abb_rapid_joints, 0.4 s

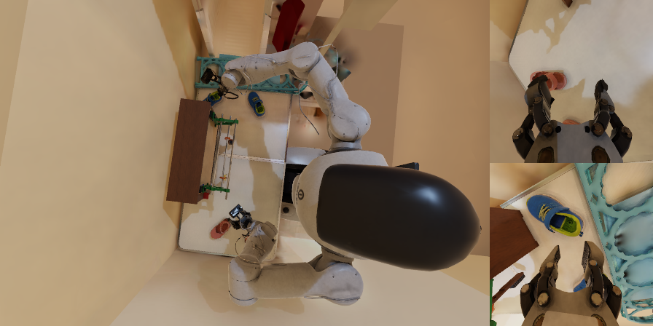R joints -10 -29 -10 -64 19 19 38, 510 -486 114, 37 -2 -93, -34 -93 -11, 43. L joints -14 -82 81 -116 -48 45 43, 347 205 87, 63 -10 -77, -61 -68 -40, 83. Camera 323 -55 1189, 1 -4 -100, -99 -12 0
T_ROB_R: MoveAbsJ [-9.9,-28.9,-9.6,-64.2,19.4,18.5,38.2], vmax, fine, tool0;
T_ROB_R: g_MoveTo 42.6;
T_ROB_L: MoveAbsJ [-13.6,-81.9,80.7,-115.9,-47.9,44.8,42.8], vmax, fine, tool0;
T_ROB_L: g_MoveTo 83.0;

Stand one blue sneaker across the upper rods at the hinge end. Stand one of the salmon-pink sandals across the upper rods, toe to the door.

T_ROB_R: MoveAbsJ [-7.1,-34.4,-12.3,-55.5,14.1,16.6,43.3], vmax, fine, tool0;
T_ROB_R: g_MoveTo 42.4;
T_ROB_L: MoveAbsJ [-19.1,-80.3,88.3,-117.0,-44.9,36.7,41.3], vmax, fine, tool0;
T_ROB_L: g_MoveTo 84.2;
